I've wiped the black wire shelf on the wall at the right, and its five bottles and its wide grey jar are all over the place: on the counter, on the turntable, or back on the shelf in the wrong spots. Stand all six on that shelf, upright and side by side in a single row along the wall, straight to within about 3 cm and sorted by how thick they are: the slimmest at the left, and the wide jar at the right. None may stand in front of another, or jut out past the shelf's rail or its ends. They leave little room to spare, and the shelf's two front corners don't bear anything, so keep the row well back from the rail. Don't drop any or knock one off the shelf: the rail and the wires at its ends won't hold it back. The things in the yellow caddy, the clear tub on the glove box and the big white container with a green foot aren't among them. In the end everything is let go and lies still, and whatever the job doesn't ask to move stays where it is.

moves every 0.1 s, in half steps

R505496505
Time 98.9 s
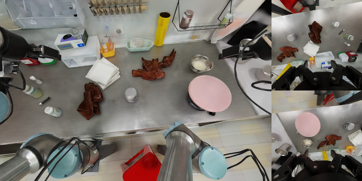C565 R593588324498588548400498500088 L415589325502588547400500504088

R516486520
R536470543502500500500
R561450575504502499500
R587436607
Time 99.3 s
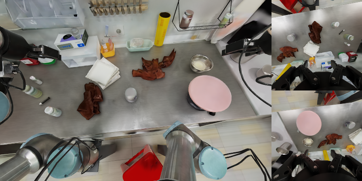C565 R597585328498587549400498500088 L415589325502588547400500504088

R614426643506504497500
R636424678506504497500
R658432710508504497500
R627450671506504497500
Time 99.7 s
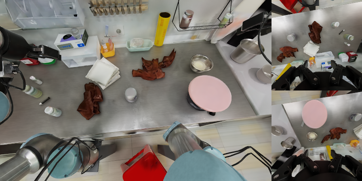C565 R612576348500586551400499501088 L415589325502588547400500504088

R636464692508504497500
R647482716508504499500
R617492675506502499500
R633510707508502499500
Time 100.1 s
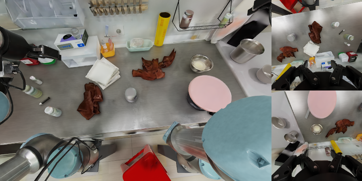C565 R628572371501585553400500503088 L415589325502588547400500504088

R641532730508504499500
R611532688508502499500
R620556713508504499500
R622580727508504499500
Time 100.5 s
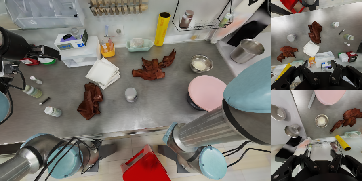C565 R643576396502583556400500504088 L415589325502588547400500504088

R596570682506502499500
R599594698508504499500
R594616703508502499500
R572596662506502499500
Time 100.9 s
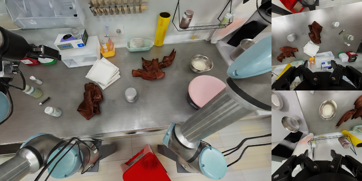C565 R656587420504581558400501505088 L415589325502588547400500504088

R569614667506502499500
R562624664506502501500
R558636661508502501500
R550636648508502501500
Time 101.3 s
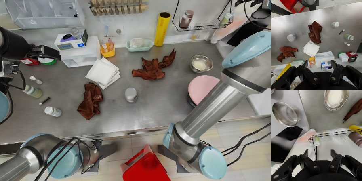C565 R664601440504580560400500506088 L415589325502588547400500504088

R537620623506502499500
R526594591
R516562558
R508536533
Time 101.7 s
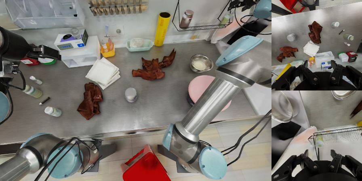C565 R668613452505578562400501507088 L415589325502588547400500504088

R503520518
R502510510
R501506506
R501504504
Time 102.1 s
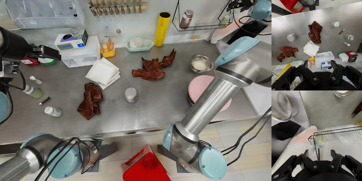C565 R668614453505578562400501507088 L415589325502588547400500504088

hold
hold
hold
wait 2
R495504505500500500461
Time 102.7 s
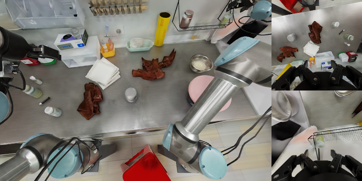C565 R668615453505578562400501507088 L415589325502588547400500504088

R492512512500500500461
R490520512500500500461
R490526512
R493534509500500500474
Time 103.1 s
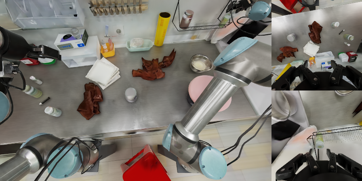C565 R667616455505578562400501507054 L415589325502588547400500504088

R495542505500500502489
R498544502
R498538500
R498532500
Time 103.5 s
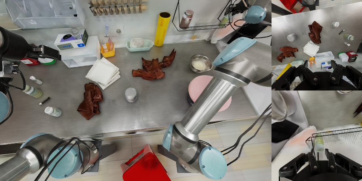C565 R667621455505578562400500507049 L415589325502588547400500504088

R500524500500500500495
R500520498500500500495
R500514498500500500493
R500512498
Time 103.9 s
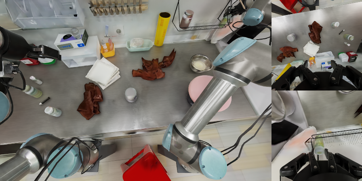C565 R666623455505578562400500507044 L415589325502588547400500504088

R500506498500500500460
R500504498500500500460
R500502500500500500460
R500500500500500500460
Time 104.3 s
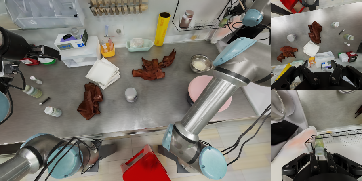C565 R666624455505578562400500507037 L415589325502588547400500504088

R500500498500500500463
R500500498500500500463
R500500498500500500463
hold
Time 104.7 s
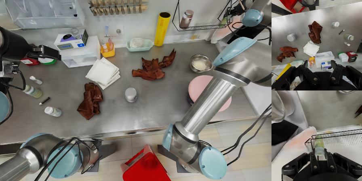C565 R666624455505578563400501507037 L415589325502588547400500504088

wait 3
R500488500
R500476500
R500476500
R500464500
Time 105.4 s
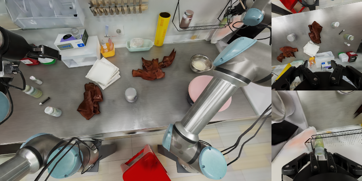C565 R666623455504578562400500507037 L415589325502588547400500504088

R498458498
R495452497
R495452497
R488454492
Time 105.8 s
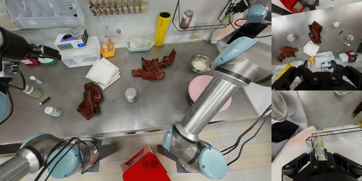C565 R666618455504578562400500507037 L415589325502588547400500504088

R484456489
R479456485
R477464486
R484476489
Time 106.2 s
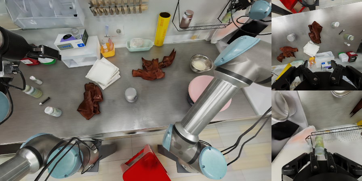C565 R664614453505578562400500507037 L415589325502588547400500504088

R489484494
R493490497
R496494499
R496494501
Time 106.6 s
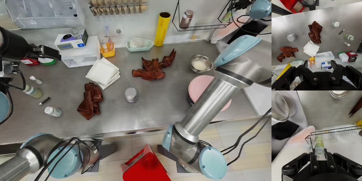C565 R663612452505578562400500507037 L415589325502588547400500504088

R498496500
R498496500
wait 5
R405500516500484500490
R228500532500456500490
R233502531500456500490
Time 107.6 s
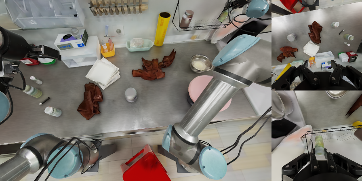C565 R651612454501578563400500501037 L415589325502588547400500504088

R275502524500464500490
R265502512500462502490
R333502506500472502490
R377502503500480502490
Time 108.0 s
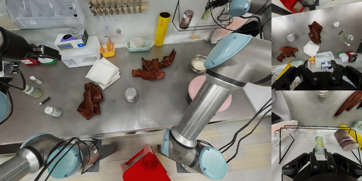C565 R624612456491578562401500485037 L415589325502588547400500504088

R425500501502488500490
R462502500502494500490
R482500499
R492502499
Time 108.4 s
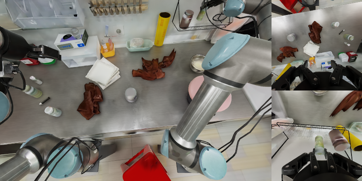C565 R617612456488578562402500481037 L415589325502588547400500504088

hold
hold
hold
hold
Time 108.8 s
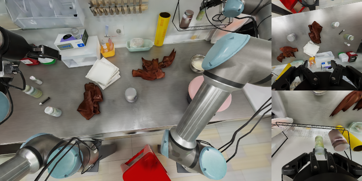C565 R616612456488577562402500481037 L415589325502588547400500504088

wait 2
R501510506
R502520512
R500528514
R500538514
R500542512
R500548510
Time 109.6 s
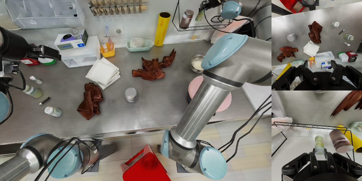C565 R617616458488577562402500481037 L415589325502588547400500504088

R499548508
R499544506
R499538504
R498532502
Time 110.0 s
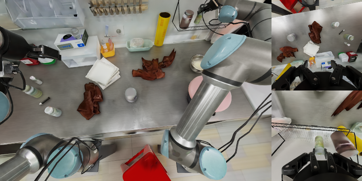C565 R617620459488577562402500481037 L415589325502588547400500504088

R498528500
R498524500
R498520500
R498516500
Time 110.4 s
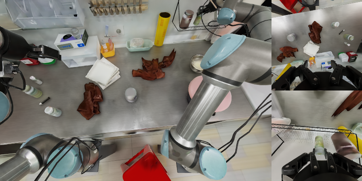C565 R617622459488577562402500481037 L415589325502588547400500504088

R498514500
R498510500498500500514
R498508500498500500510
R498508500498500500510
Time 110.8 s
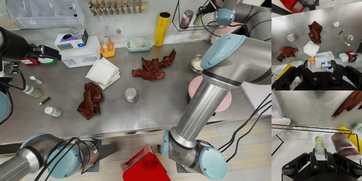C565 R617623459488577562402500481038 L415589325502588547400500504088

R498506500498500500510
R498504502500500500508
hold
hold
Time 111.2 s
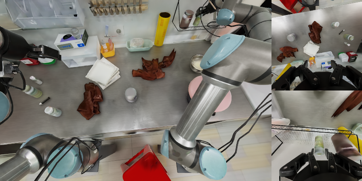C565 R616624459488578562402500481047 L415589325502588547400500504088

hold
hold
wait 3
R500488498
R500476498
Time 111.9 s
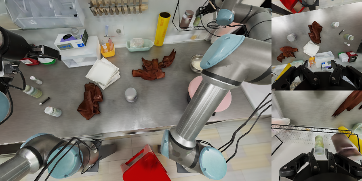C565 R616624459488577562402500481047 L415589325502588547400500504088

R500464498
R500456498
R501452492
R502452486
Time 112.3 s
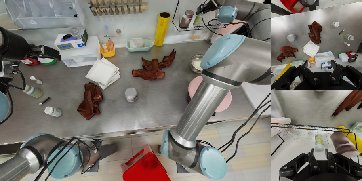C565 R616620459488578562402500481047 L415589325502588547400500504088

R503458483
R504462475
R504468467
R505474461
